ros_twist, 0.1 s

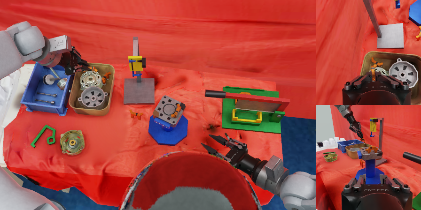R 374 -81 127, 54 77 -33, 82 -57 0, 35. L 595 331 117, 36 -36 -86, -93 -23 -29, 8. Camera -33 21 1107, 46 5 -89, 12 -99 0

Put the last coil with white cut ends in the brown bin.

right_twist: {linear: {x: 0.000, y: 0.000, z: 0.000}, angular: {x: 0.00, y: 0.00, z: 0.00}}
right_gripper: {position: 0.034}
left_twist: {linear: {x: -0.007, y: 0.001, z: -0.129}, angular: {x: 0.00, y: 0.00, z: 0.00}}
left_gripper: {position: 0.000}
